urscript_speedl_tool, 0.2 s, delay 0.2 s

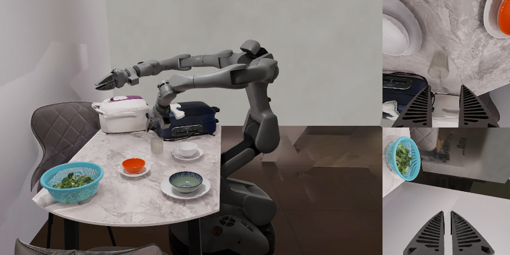R -474 401 1710, -62 12 -77, 6 -98 -20, 16. L -201 642 1736, -27 77 58, -89 3 -45, 69. Camera 810, 0 34 94, 100 0 0

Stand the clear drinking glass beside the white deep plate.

halt
